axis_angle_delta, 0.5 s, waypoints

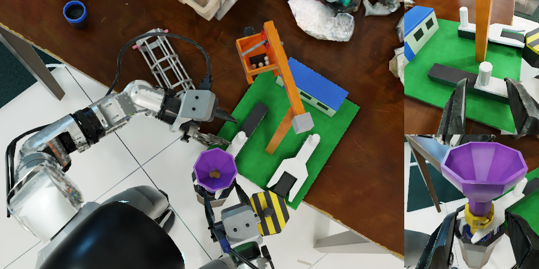R 189 -12 89, 47 84 -26, 87 -49 -1, 48. L 285 54 69, 41 -85 -32, -90 -44 1, 37. Camera 82 -61 987, 18 16 -97, 66 -75 0

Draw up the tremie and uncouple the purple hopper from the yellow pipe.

right position: 1.7 3.0 -1.5; rotation: -0.14 0.18 -0.97 3.2; gripper: 4.8
left position: 0.9 -2.0 -1.7; rotation: 0.80 0.60 -0.11 1.4; gripper: 2.2
